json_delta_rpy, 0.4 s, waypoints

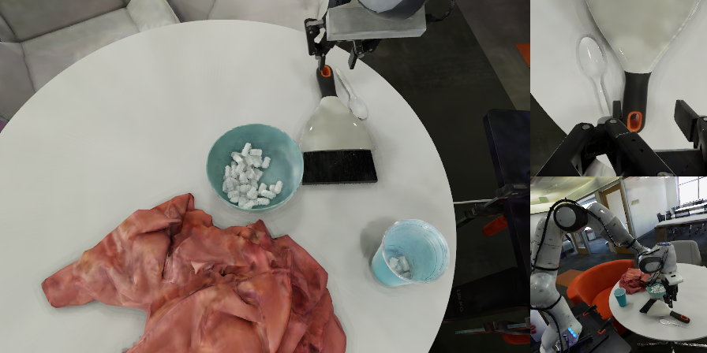R 498 -332 109, 0 -1 -100, 99 15 0, 54. Camera 599 162 606, 3 -45 -89, -100 -7 0

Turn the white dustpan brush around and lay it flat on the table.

{"arm": {"position": {"x": 5.2, "y": -12.2, "z": -24.4}, "rotation": {"roll": 0.8, "pitch": -0.1, "yaw": -2.4}, "grip": 0.61}}
